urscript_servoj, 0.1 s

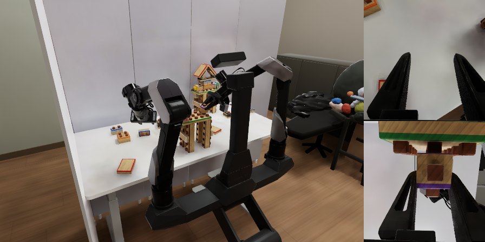R joints 38 93 -60 7 41 148, 225 -22 215, 4 87 -49, -100 4 -1, 31. L joints 6 68 -48 29 -25 28, 242 286 189, 61 -37 -71, -52 -86 0, 50. Camera -638 602 613, 79 -45 -41, -49 -87 0
servoj([0.6696, 1.6211, -1.0489, 0.1141, 0.7117, 2.5866]) # right
rq_move(174) # right
servoj([0.1077, 1.1797, -0.8381, 0.4993, -0.4393, 0.4812]) # left
rq_move(124) # left

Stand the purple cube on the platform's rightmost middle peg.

servoj([0.6747, 1.6218, -1.0560, 0.1362, 0.6960, 2.5909]) # right
rq_move(255) # right
rq_move(121) # left
